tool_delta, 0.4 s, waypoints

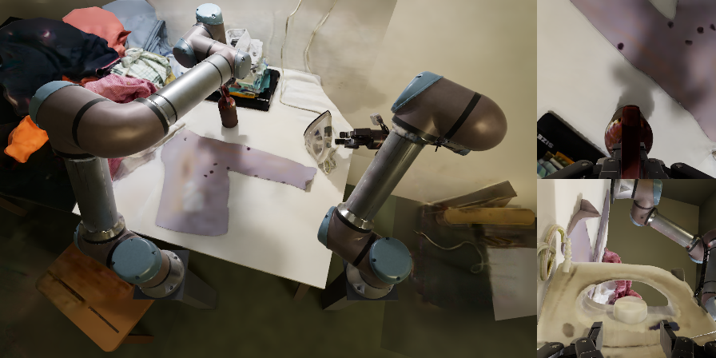R 250 946 669, -100 -8 0, 8 -98 -20, 59. L -183 864 836, 0 100 0, -92 0 -40, 17. Camera 1053, -2 88 47, 100 2 0

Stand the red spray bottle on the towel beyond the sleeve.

R504501500500502490480 L500499497501500500540
